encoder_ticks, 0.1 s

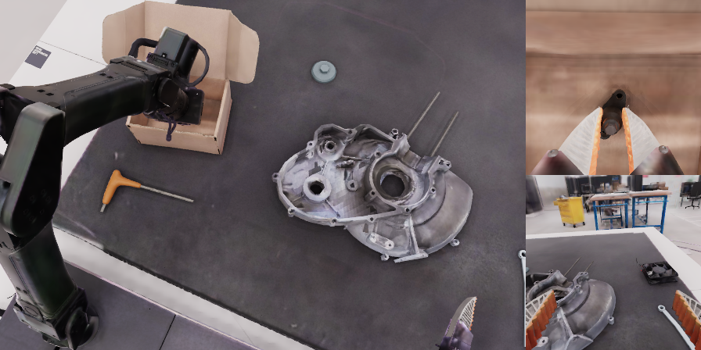R joints 0 1 0 -4 -3 3, 242 -296 196, 100 -4 -8, -5 -100 -5, 90. L joints 1 117 72 -27 -5 -13, 435 296 28, 31 8 -95, 23 -97 -1, 16. Camera 134 3 750, 31 12 -94, 37 -93 0
2045,2058,2052,1998,2018,2078,90,2055,3374,2871,1743,1992,1897,16

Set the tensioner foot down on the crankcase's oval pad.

2045,2058,2052,1998,2018,2078,90,2049,3300,2858,1728,1977,1896,0
